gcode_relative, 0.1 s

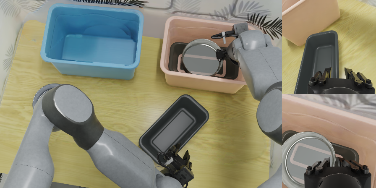R 704 -227 82, 32 12 -94, 35 -94 0, 22. L 352 -135 69, 61 -18 -77, -56 -79 -26, 37. Camera 164 -23 1226, 29 5 -96, 16 -99 0

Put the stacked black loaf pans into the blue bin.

T1 G91 G1 X0.6 Y0.2 Z2.3 A0.2 B-0.4 C0.1 S28.2
T2 G91 G1 X8.4 Y-2.8 Z-10.2 A0.0 B0.0 C0.0 S38.1
